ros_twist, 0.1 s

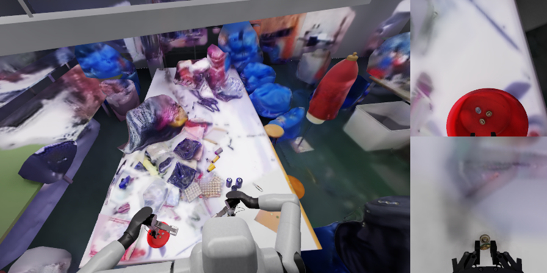R 334 -118 11, 0 -1 -100, 90 43 0, 15. L 255 370 99, -1 0 -100, -95 33 1, 25. Camera -42 59 1247, 70 -4 -72, -8 -100 -3

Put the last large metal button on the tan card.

right_twist: {linear: {x: -0.011, y: -0.001, z: 0.044}, angular: {x: 0.00, y: 0.00, z: 0.00}}
right_gripper: {position: 0.000}
left_twist: {linear: {x: 0.000, y: 0.000, z: 0.000}, angular: {x: 0.00, y: 0.00, z: 0.00}}
left_gripper: {position: 0.025}
